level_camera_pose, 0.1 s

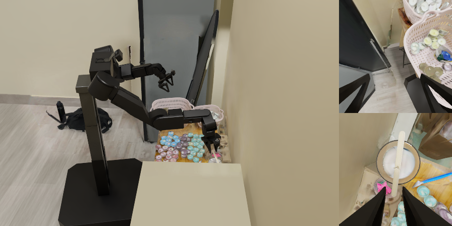R 253 1165 1314, 19 95 -24, -95 12 -28, 32. L 4 1094 1935, 54 82 -17, -30 0 -95, 99. Camera 1255, 0 56 83, 100 0 0
R563791578519595476405512472032 L501773734554582483470500405099

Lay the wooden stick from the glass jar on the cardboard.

hold
